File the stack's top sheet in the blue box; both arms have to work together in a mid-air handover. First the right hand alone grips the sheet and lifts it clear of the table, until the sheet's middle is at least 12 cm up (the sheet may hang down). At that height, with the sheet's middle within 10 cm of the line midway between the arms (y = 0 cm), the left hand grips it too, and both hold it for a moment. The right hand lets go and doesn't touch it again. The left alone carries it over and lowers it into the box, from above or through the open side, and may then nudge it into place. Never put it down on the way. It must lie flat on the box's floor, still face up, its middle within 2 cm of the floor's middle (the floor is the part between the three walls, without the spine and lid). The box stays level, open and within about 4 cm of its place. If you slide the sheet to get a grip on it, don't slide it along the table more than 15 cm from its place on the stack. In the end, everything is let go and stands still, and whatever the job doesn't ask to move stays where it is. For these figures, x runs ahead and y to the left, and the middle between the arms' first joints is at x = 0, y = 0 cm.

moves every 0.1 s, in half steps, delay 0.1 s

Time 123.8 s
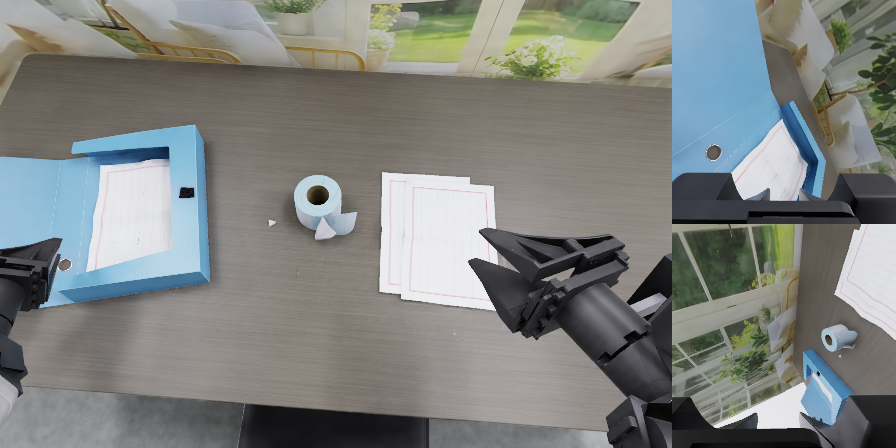C564 R539605295461532586497593464043 L389654311478536591541419542039

L511476443488510489500
L514498466488510489500
L515514479488508489500
L513518487490508491500
L511514490493506494500
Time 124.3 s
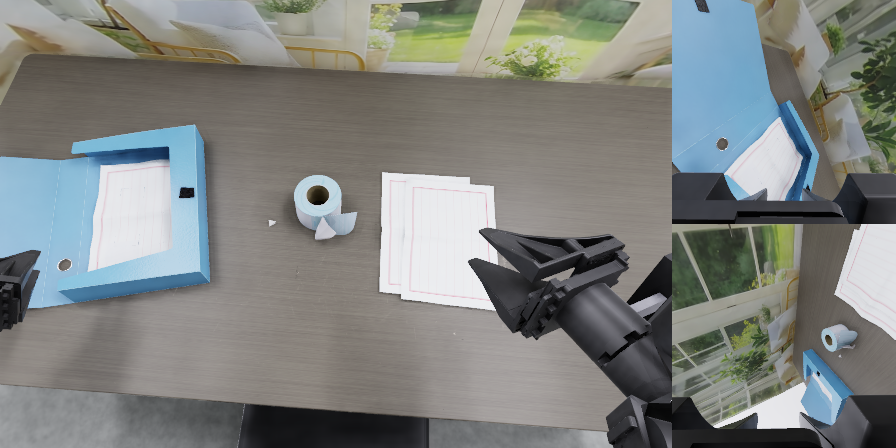C564 R539605295461532586497593464043 L390650305481540590540419544038

L506508493495506497500
L503506495497504497500
L501504496
L500504498
L500504498
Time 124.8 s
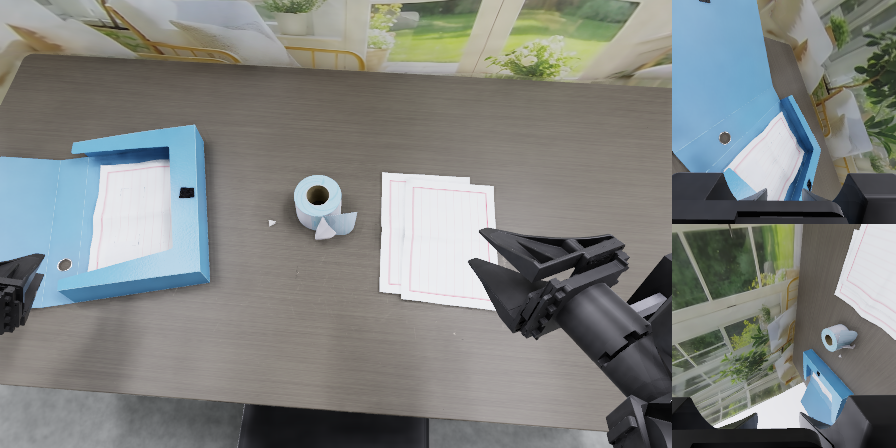C564 R539605295461532586497593464043 L390650304484541590540420544038

hold
L498504500
hold
hold
hold
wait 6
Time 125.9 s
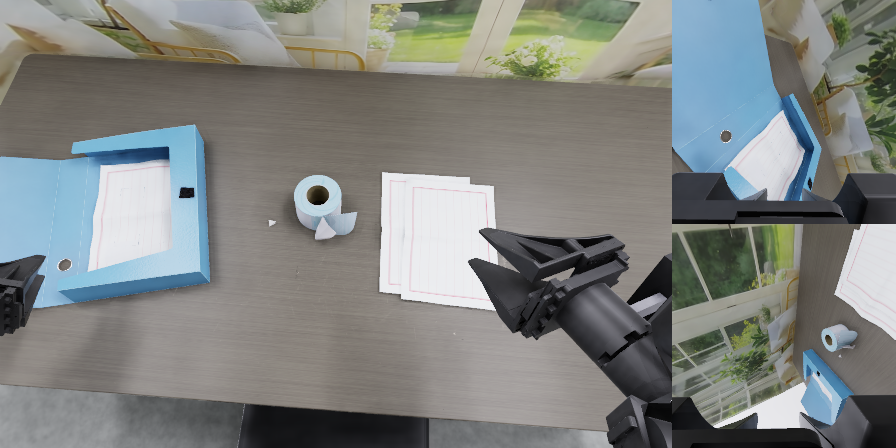C564 R539605295461532586497593464043 L391651304484542589540420545038

hold
hold
hold
hold
hold
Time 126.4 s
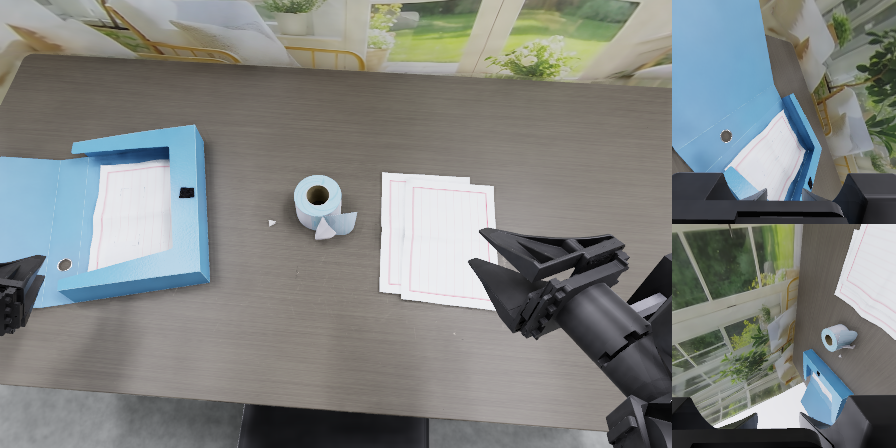C564 R539605295461532586497593464043 L391651304484542589540420545038

hold
hold
hold
hold
hold
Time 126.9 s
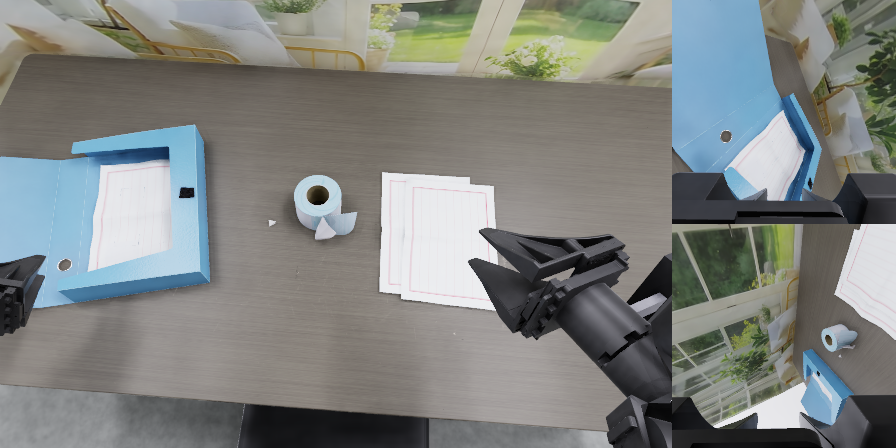C564 R539605295461532586497593464043 L390651304484542589540420545038

done
